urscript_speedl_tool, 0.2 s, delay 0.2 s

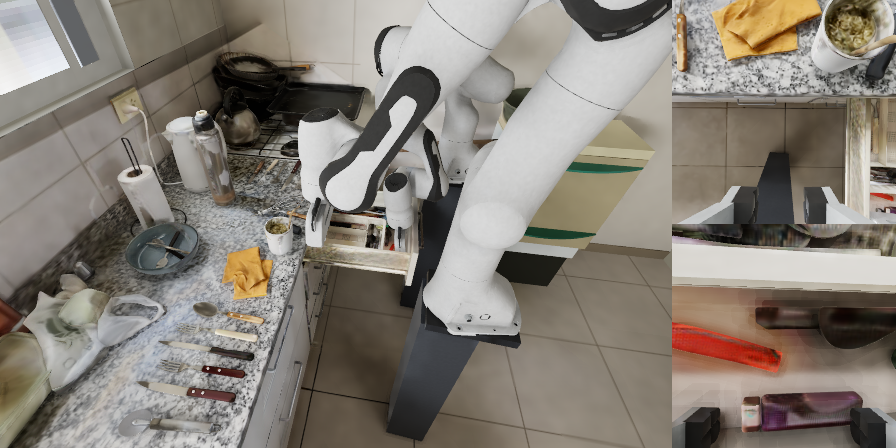R 242 833 842, 22 97 8, 16 -12 98, 77. L -28 530 573, 0 100 0, 16 0 99, 26. Camera 694, 0 67 75, 100 0 0

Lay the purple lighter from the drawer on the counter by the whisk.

speedl(in_tool([-0.001, -0.001, -0.002, 0.00, 0.00, 0.00]), a=5) # right
rq_move(0) # right
speedl(in_tool([0.000, 0.000, 0.000, 0.00, 0.00, 0.00]), a=5) # left
rq_move(169) # left
